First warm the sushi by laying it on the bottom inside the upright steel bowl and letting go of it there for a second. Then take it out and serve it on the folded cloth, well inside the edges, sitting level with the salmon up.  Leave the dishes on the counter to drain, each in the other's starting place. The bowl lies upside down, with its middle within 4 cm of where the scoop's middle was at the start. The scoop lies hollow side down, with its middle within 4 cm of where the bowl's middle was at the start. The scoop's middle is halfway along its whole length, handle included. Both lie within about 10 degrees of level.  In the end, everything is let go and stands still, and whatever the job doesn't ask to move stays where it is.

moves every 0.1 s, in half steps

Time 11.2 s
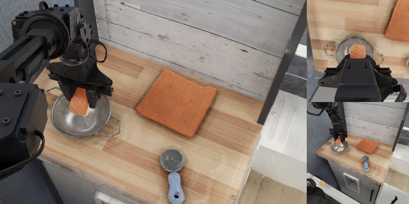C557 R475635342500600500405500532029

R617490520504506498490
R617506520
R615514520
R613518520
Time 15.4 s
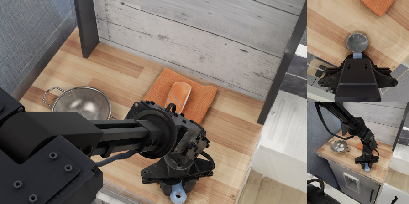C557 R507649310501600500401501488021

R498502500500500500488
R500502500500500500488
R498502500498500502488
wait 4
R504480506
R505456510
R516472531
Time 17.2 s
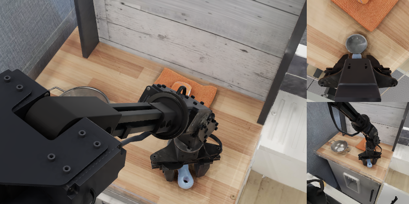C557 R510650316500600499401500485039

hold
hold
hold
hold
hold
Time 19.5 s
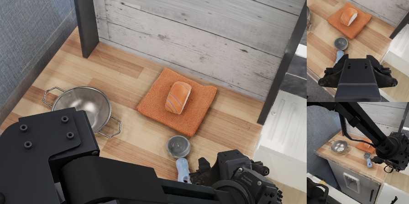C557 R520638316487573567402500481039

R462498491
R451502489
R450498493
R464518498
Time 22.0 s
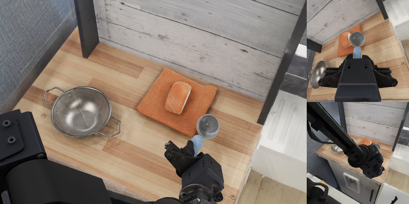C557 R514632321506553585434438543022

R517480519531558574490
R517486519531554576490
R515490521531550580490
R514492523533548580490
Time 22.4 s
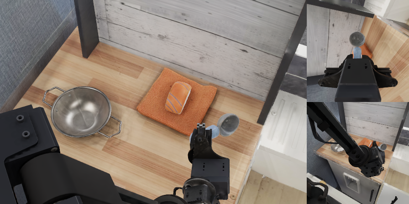C557 R519629325516540590498409541022

R518494523535546579490
R518496523535544581490
R520496525537542581490
R520494527541540579490
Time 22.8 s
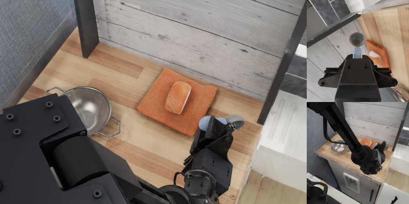C557 R524628328526530592560420509022

R522498528543538579490
R524498530543536579490
R526498536547534579490
R529498538549534575490
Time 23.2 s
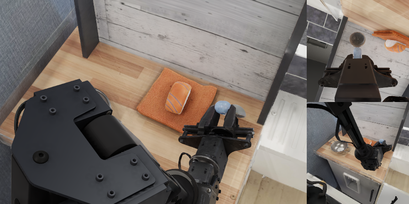C557 R529629334538520590590470469022

R526510534536522557490
R522518530525514538490
R515512515513508521490
R506502506506502506490
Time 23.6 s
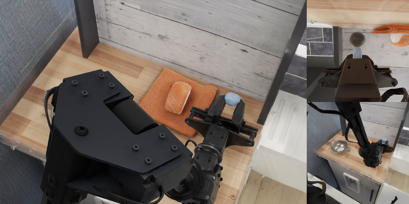C557 R532632338541517589591496459022

R504496500
R504496500
R506496500
R504496500
R502498500
R504498498
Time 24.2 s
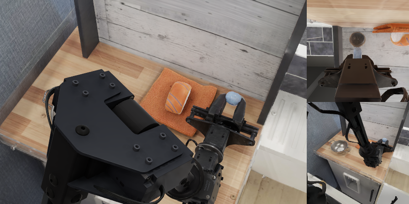C557 R533632339541516590591497458022

hold
R498518494494500504508
R495534490487500507500
R488542473467500516500
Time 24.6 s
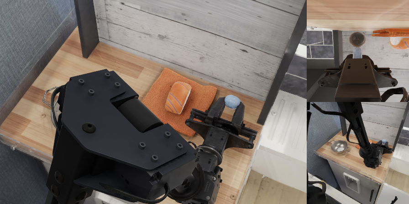C557 R532634338541521589591498458022

R483544461450500523500
R481548457444500524500
R479556456442500526500
R482546467452500523500
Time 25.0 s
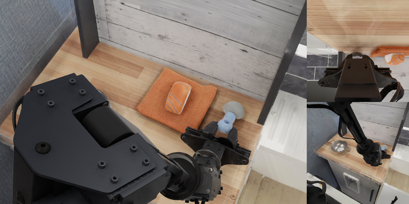C557 R529645330535558574591499458023

R489524481465498514500
R495510490473498508500
R497504492478498506500
R496500494488498503520
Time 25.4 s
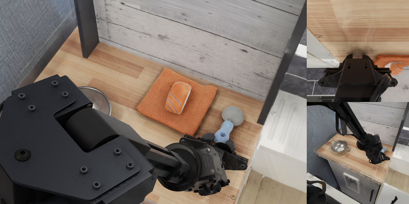C557 R528648328530572563591500457026

R498500498494498500520
R498500498496498500512
hold
R500502496
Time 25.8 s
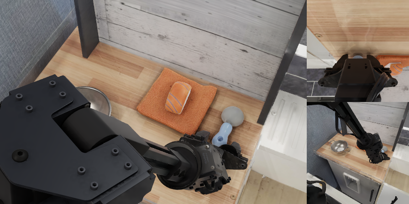C557 R528648328529573562591500458041

R500502496
R498502496
hold
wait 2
R496472494507494492500
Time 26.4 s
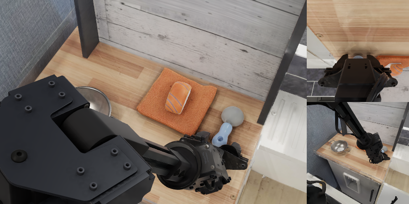C557 R528647327529573562591498459041

R491446489513488485500
R456432495523454482515
R428428497527428480515
R416452500523416488508
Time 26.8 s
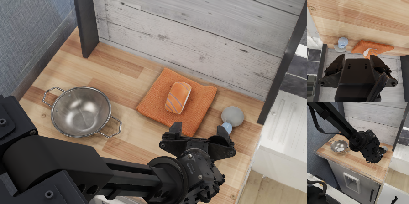C557 R517635328508561579600495494055

R417472506519412493500
R421484509514408497500
R425488511512408499500
R423496513508406503500
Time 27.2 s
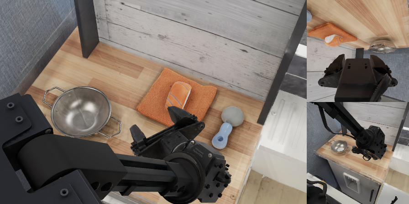C557 R499631330458554573584493554055

R419500513504404504500
R437520510497428510500
R457536507493452514500
R478526502497476510500
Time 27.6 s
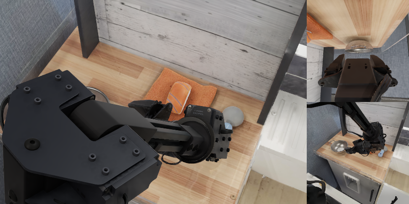C557 R488636332428552546554501584055

R492510503502490504500
R498500502504496500500
R498498500506496500500
R496498500506496500500
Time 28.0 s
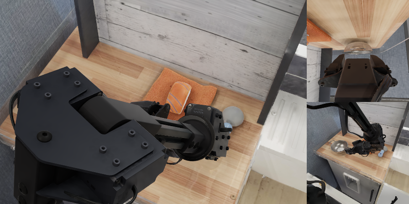C557 R487636332427551545553501585055

R496498500
hold
hold
hold
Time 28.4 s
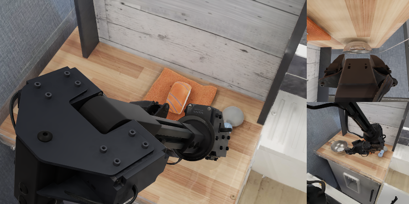C557 R487636332426551545552500586055

R486516505
R475532512500502500500
R475536514
R477532510
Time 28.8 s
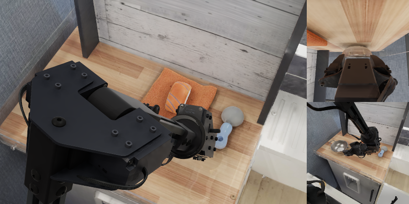C557 R483641334426550544550499586055

R490518505498502500467
R496506500498502500467
R500502500500502500479
R500502500500502500486
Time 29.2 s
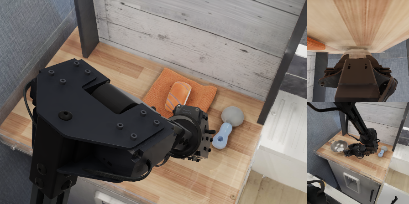C557 R482642335426550544550499586037

R500502500500502500486
R500500502500502500486
R500500500
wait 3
R502474500507500492490
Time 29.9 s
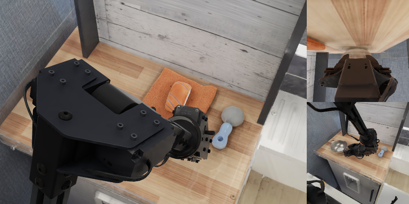C557 R482642335426550545551499586037

R502446502515502485490
R502424498496476470490
R502410496473452454490
R506416500458456439490
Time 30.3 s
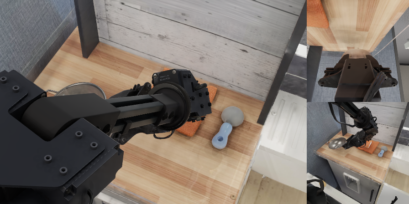C557 R483630333434571524533499594036

R508428499451464430490
R514442495451480425490
R520450493454492417490
R525458488460504415490
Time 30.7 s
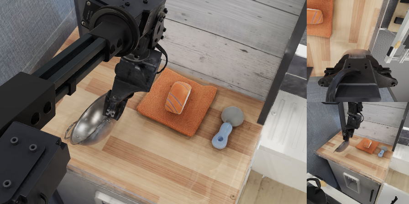C557 R489622330482597485526520594036

R527466486464512413490
R531474482470514410490
R535480484474514408490
R535490480476512408490
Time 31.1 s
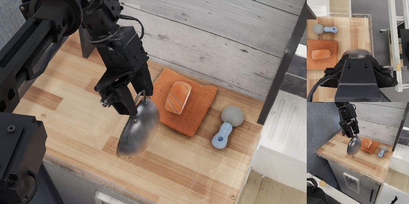C557 R498615326541584465548513587036

R538496477476508404490
R542506475476500404490
R544512475476494408490
R529532480472496442490
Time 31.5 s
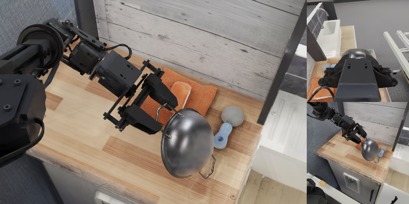C557 R507616321580538454551497586036

R515546489472500476490
R508528495485500489490
R504504498497500492490
R504494500503502492490
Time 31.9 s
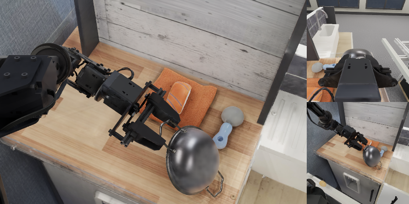C557 R508622319582528451550505587036

R504492502504502494490
R504492502504500494490
R502492502504500494490
R502494500504502494490
hold
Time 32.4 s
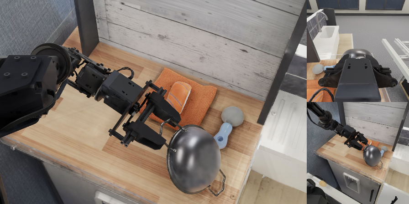C557 R508622319583527451550503586036

hold
R496518504502500502507
R492538505504500504500
R481550511507500513500
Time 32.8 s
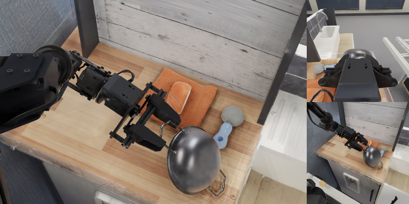C557 R508624320583528451550501586037

R471552516509500519500
R467554520512500523500
R471560518512500523500
R477560512512500523500
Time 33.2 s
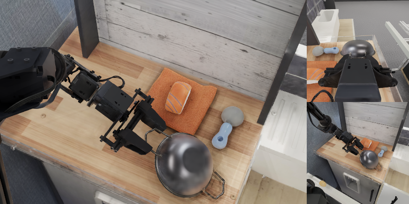C557 R503635323579542455549501587036

R479562511512500523500
R483552507513500521500
R488542505511502521500
R492524501507502513520
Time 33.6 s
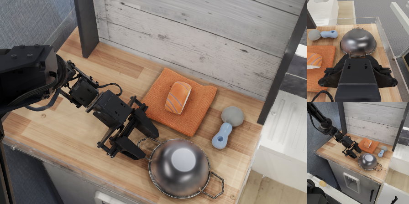C557 R501643325573555459548500587040

R496512500502502506520
R498506500500502504512
R496506498
R496506498
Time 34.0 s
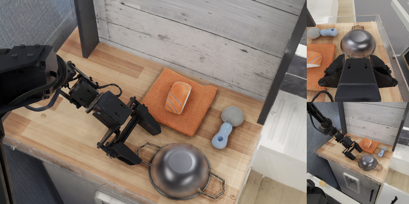C557 R500644325572556459549500587055

R496506500
R498504500
hold
hold
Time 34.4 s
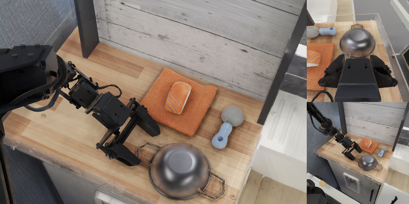C557 R500644325572557459549501587055

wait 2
R494478504516504505500
R489456509530508508500
R507440515547530511485
R525444514559552518485
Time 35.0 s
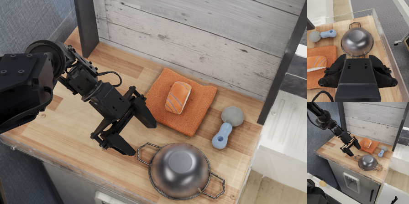C557 R499638326561571464561488579045

R547458511559568518491
R559470512555572518500
R565484510551574517500
R568488509549576517500
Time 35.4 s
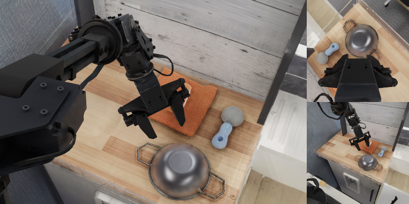C557 R509635328531590471592479533041

R572490509547578517500
R574492507545578515500
R582500510545578515500
R588506508541578515500
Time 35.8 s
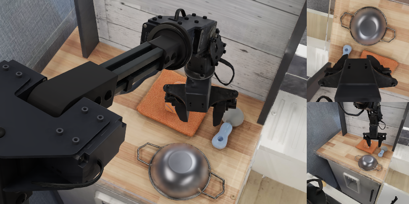C557 R522634330508599494596490475041

R568524503521556513500
R544540497505532510500
R520530497502514506500
R506510498500506502500
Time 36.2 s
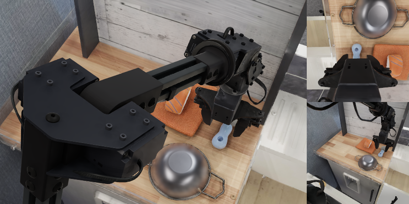C557 R528640330501600498590498456041

hold
R504498500
hold
hold
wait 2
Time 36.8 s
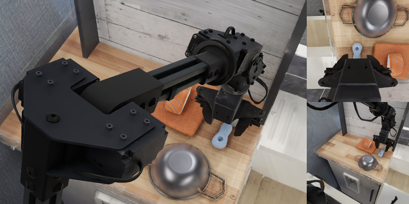C557 R529640330502600499589498455041

R504524498
R506548498500504500500
R502554496
R498544496
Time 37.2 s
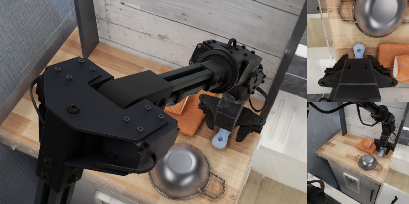C557 R531647331503600500589498454041

R496524496498502502468
R496510498498502502468
R498504498500500502481
R498504498500500502490
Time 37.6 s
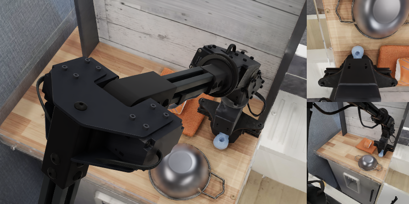C557 R530648331502600500588498453019

R498502498500500500490
R498504498500500500490
R498504498
hold
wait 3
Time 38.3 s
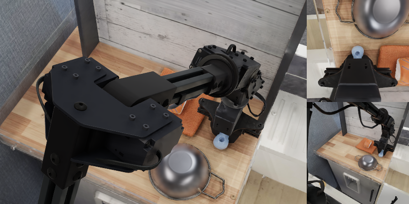C557 R530648331502600500588498453019

R498474498
R496444500
R466426502500494500490
R437414510504488498490
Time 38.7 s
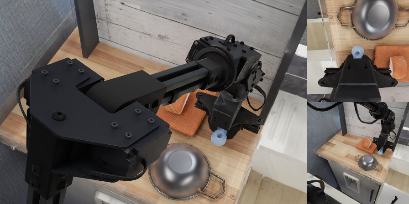C557 R527641329501600499589499454019

R405438512502480500490
R386468518502470500490
R379484516502464500490
R381488514504464500490
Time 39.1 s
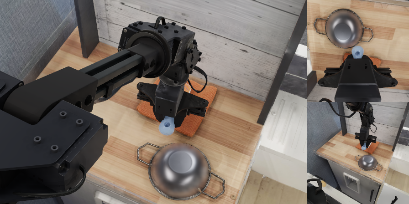C557 R505636331500600498596500472019

R381488516504464500490
R381490514504464502490
R383506514504466502490
R387522512504468502490
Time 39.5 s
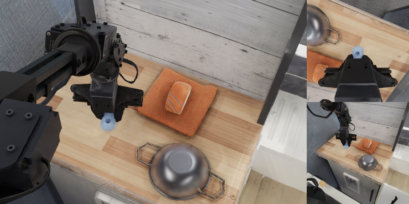C557 R483637334499600499600501495019

R421544507502478502490
R458562503500488500490
R482556501
R492538501
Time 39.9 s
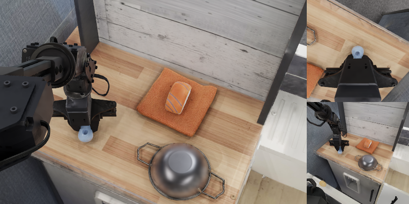C557 R475648335498600500600502503019

R494516502500500500516
R496502502500500500516
R496500502500500500512
R498496504
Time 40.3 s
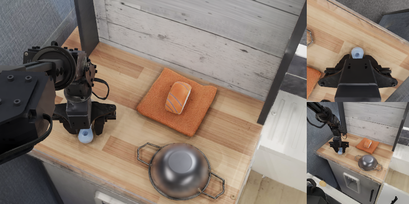C557 R475649335498600500600502503034

R498496504
R498496504
R498496504
R498496502
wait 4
R500480500
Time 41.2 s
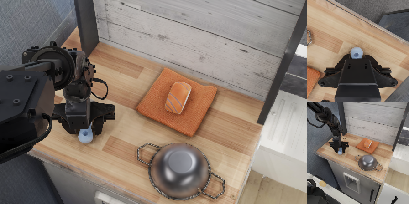C557 R474649334498600499600502503035

R500458500
R498428502502500500521
R498408504504500500521
R494402504504500498512
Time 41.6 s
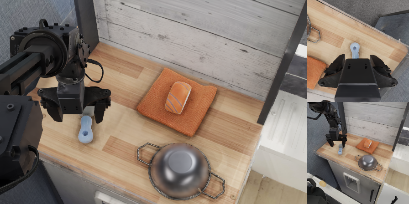C557 R473636334497600498600503501055

R492404501
R490422501
R492438499
R498468498
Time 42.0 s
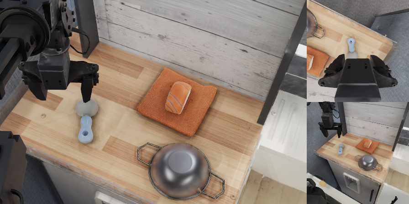C557 R471622333496600499600504501055

R502486502
R504496500
R504496500
R504498500
R504498500
